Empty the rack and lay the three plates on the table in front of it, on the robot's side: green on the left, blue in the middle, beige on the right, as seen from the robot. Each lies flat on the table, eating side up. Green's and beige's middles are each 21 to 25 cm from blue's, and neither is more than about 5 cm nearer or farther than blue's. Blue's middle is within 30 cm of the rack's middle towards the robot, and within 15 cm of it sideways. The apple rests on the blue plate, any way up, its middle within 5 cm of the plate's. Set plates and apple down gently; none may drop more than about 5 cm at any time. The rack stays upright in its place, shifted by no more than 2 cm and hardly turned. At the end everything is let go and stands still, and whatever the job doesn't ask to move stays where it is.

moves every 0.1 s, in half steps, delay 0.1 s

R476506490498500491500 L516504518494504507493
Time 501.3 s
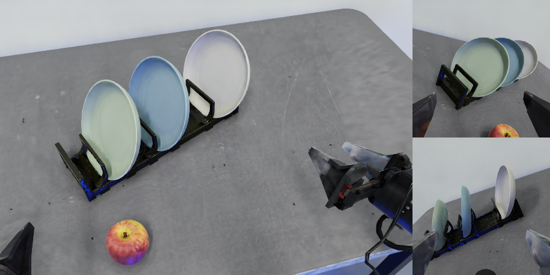C550 R546604333442512581575546547091 L436608304519515597592462488090

R454514479494502484500 L532508538489508514493
R448518477493508478500 L537506552487506520487
R453518483493514476500 L538498556491506522491
R453518483495514476500 L540498557491506522487
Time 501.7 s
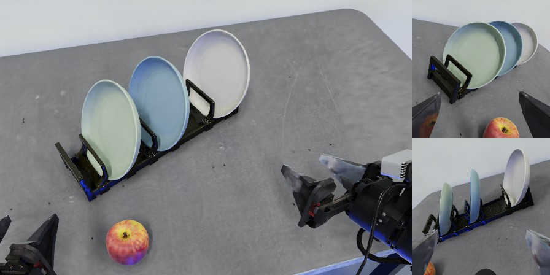C550 R534608327442524578579538548091 L445612312525528593594470484076

R451512482496514481500 L542500557489508522491
R447512481496512483500 L543502560489508522487
R443512480495510485500 L543502560487508521491
R443514478495510486500 L544502558487508521487
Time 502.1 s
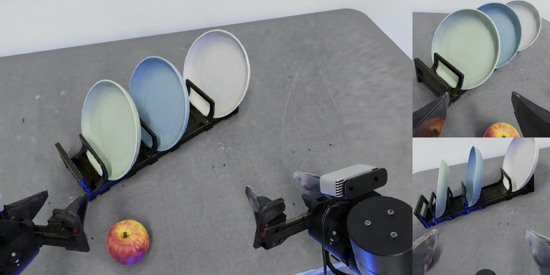C550 R523612322449535579586527544091 L454613322526540588596482480061

R442518478495508486500 L544504558487510521491
R442520476495508486500 L544510556485510521487
R442522476495506485500 L545512554485510521491
R444524476495506485500 L542516555485508519489
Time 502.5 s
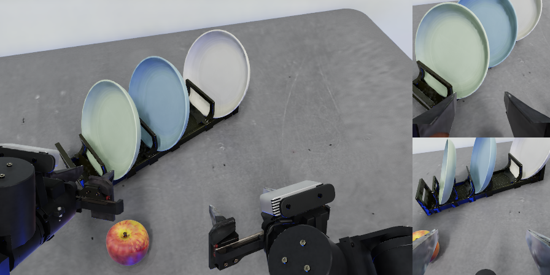C550 R510616317455543578589519541091 L463614333526552582596493474045

R444526476497506485500 L540522557488508518493
R444528476497506485500 L532530557491504512494
R444528476497506487500 L524534555494502509500
R444528476497506487500 L512520536
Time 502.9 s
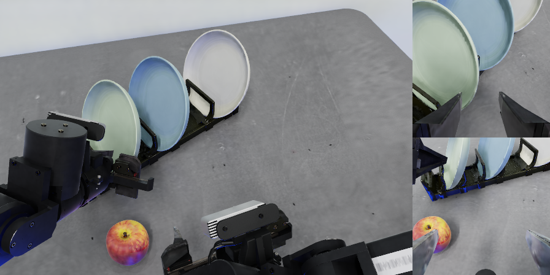C550 R498622312461550577591512539091 L469620343523560576596500471037

R446530477499504487500 L506504516
R446532477499504487500 L502496507
R446534477499504487500 L501496506
R468522486500504490500 L501496506
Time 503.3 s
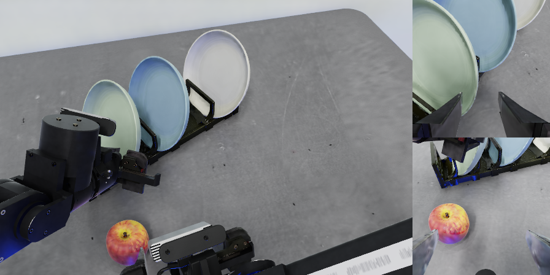C550 R487628307466555576593506537091 L469621344523560576596500471037

R476520488502502492500 L501498506
R472520487502502492500 L501500504
R468524486500502492500
R483516492502502492500
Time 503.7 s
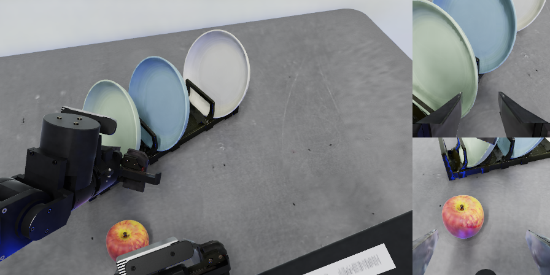C550 R481631304468557576593503537091 L470620345523560577596500471037

R487514493501502494500
R485514492501502494500
R485516492501502494500
R491514494501500494500
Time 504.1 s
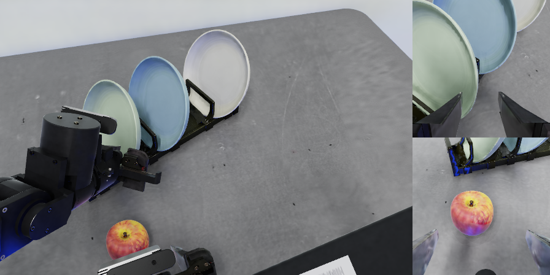C550 R477633303470558576593502536091 L470620345523560577596500471037

R493512496501500494500
R491512496
R489514493501500494500
R493512494501500494500
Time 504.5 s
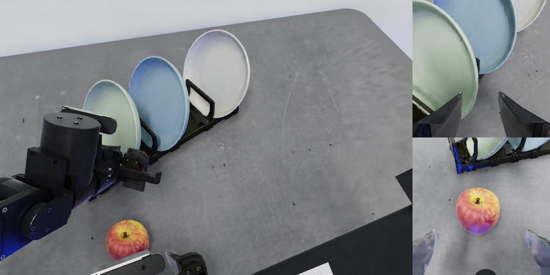C550 R475634302470558576593501536091 L470620345523560577596500471037

R499508498
R502506500
R502506500
R502506500
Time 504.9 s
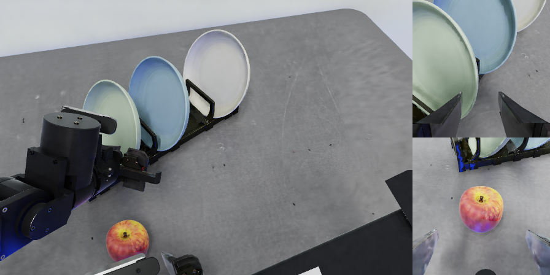C550 R474635301471558576593500536091 L470620345523560577596500471037

R502504500
hold
hold
hold
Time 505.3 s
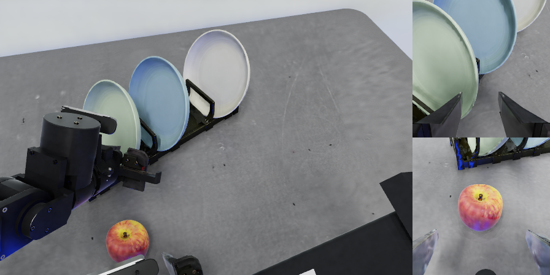C550 R475636301471559576593499536091 L470620345523560577596500471037

hold
R494512517 L503508513
R486524534 L504516526500502498500
R481534547 L507520532502502499493
R478536548 L511518533503502497493
R477538546 L513516532503504497492
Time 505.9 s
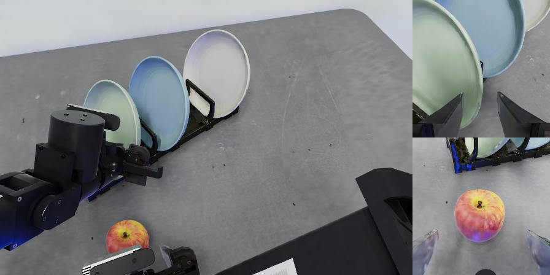C550 R472640309472558577594499534091 L470624351523559577596500472031

R477538544 L511516533502504499495
R477538544 L507508520
R478536542 L505502505
R484524525498498500467 L504500499500502500474
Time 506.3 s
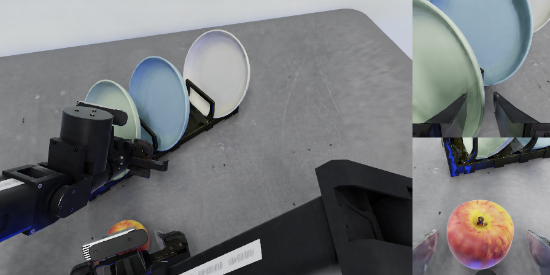C550 R468647318473558577594499534091 L471627355523559577596499472027

R492510508498498500467 L504500499500502500474
R494500499498496501479 L502502499500502500487
R496500499498498501488
R501488488498498501488 L514476493
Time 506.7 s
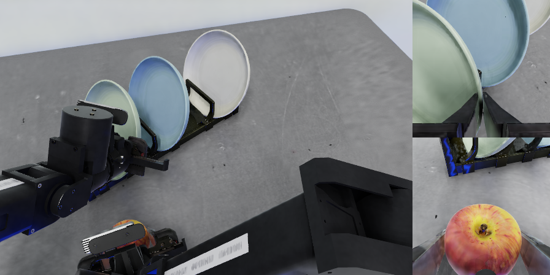C550 R468648319472558577594499535070 L472627355525558577596498471004

R505476479498498500488 L528450488
R506472475 L540436479
R507476481 L541444475
R507482487 L538460472
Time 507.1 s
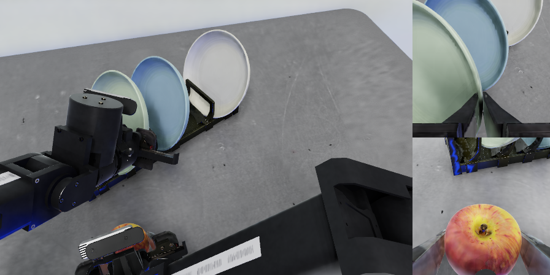C550 R469645315472559575593498537070 L479617351526558577595499469004

R506482491 L528468478
R503486495 L513478489
R500490500 L513480491
R500494502 L514480491
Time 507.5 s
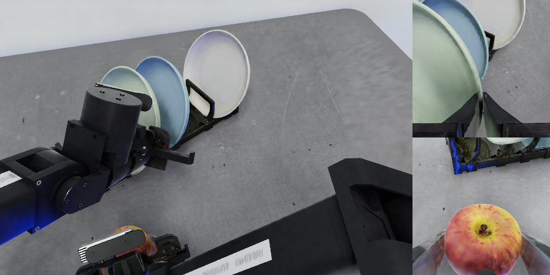C550 R469643313472560575593498536070 L483613348525559577595499470004

R500494502 L517478490
R500494502 L512480493
R500494502 L510482494
R500496502 L509484496
